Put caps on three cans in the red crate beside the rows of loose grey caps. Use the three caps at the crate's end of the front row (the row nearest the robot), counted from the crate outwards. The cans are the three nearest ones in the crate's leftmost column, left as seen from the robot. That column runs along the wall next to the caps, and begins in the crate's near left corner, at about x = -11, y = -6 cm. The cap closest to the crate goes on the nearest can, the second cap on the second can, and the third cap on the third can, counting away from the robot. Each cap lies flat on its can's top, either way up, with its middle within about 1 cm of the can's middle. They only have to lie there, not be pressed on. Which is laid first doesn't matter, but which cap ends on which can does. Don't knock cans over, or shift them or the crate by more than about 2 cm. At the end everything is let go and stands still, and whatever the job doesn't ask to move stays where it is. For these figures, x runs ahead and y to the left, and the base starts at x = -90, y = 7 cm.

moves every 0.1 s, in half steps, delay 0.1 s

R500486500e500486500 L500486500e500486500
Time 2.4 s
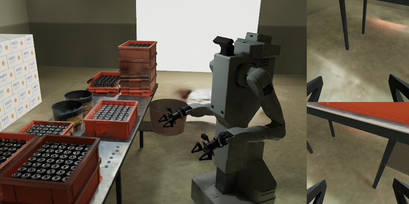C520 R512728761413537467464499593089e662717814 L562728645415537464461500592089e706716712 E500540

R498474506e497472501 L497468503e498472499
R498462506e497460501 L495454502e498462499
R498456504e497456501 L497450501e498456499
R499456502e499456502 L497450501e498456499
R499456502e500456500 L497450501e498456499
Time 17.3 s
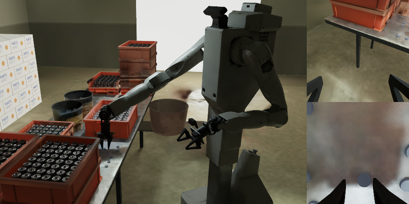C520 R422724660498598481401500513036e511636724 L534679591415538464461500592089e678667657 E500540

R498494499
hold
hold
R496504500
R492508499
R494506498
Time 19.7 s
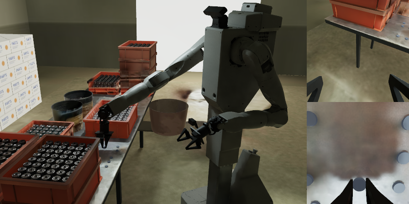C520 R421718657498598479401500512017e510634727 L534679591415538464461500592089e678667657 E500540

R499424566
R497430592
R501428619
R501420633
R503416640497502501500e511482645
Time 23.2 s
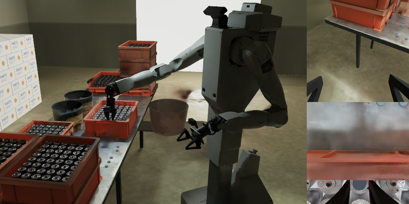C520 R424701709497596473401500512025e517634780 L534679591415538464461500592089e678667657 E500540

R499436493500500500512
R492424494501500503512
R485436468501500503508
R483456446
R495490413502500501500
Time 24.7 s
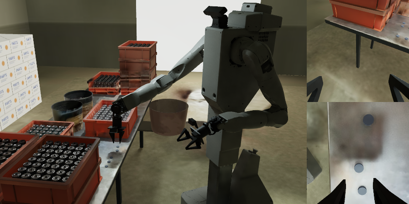C520 R442716655498598478401500511036e519647744 L534679591415538464461500592089e678667657 E500540

R503544499
R500528500
R498518499
R497506501
Re508506492
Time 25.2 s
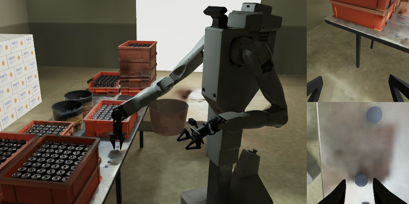C520 R442724656498598480401500512036e521648739 L534679591415538464461500592089e678667657 E500540

Re509506495
R506500496
R508502497
R505500498
hold
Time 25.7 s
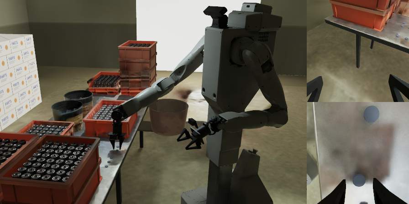C520 R441724656497598480401499513036e522649738 L534679591415538464461500592089e678667657 E500540

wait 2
R500504500
R501510498
R501512498
R502510501
R499504502
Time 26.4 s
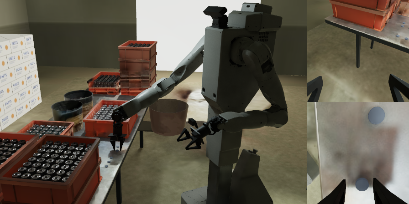C520 R442725656498598480401500512036e522649737 L534679591415538464461500592089e678667657 E500540

hold
R497500501500500500474
R497498501500500500474
R497498501499500502485
R496496500499500502494
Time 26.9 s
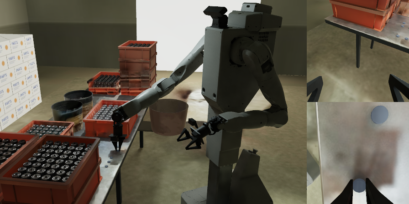C520 R442726656498598480401500512017e522650737 L534679591415538464461500592089e678667657 E500540

R499498502500500500494
R499498502500500500494
R497496501500500500504
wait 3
R500478500
R500460500
R495434511
R488418530
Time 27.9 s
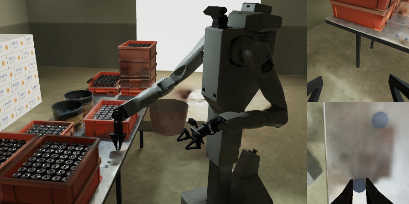C520 R444720655499598478401502511017e522649741 L534679591415538464461500592089e678667657 E500540

R474414563
R466418588
R462416614e492476594
R460414628501504503500e495472602
R465416633498502504500
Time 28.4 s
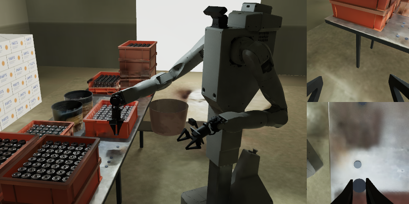C520 R436698674497598478401500512017e519643759 L534679591415538464461500592089e678667657 E500540

R477428633497502501500
R490452630
R497472622497502501500
R507500598e535500566
R515522580498500499500e538510550
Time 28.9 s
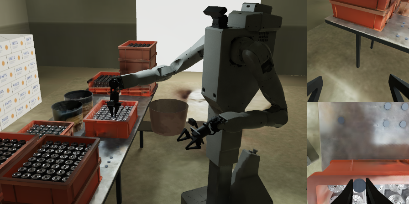C520 R432686703495597474401498514017e521638780 L534679591415538464461500592089e678667657 E500540

R519548543
R519562521497498497500
R508550508
R506542500
R503526497
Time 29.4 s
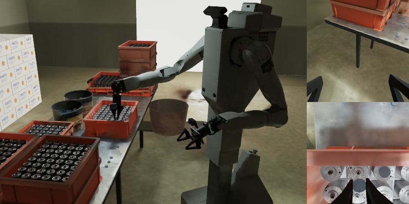C520 R435698710497597474401500512017e527641784 L534679591415538464461500592089e678667657 E500540

R502518496
R501508498
R501504498
hold
hold
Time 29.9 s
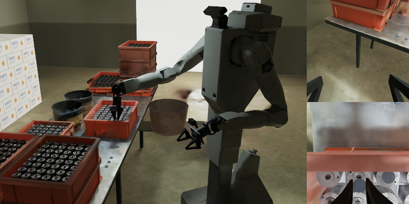C520 R435700709496596474401500512017e527642783 L534679591415538464461500592089e678667657 E500540

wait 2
R500502494
R499506491
R499506493
R500506496
R498502499500500500514
R500500500500500500508
hold
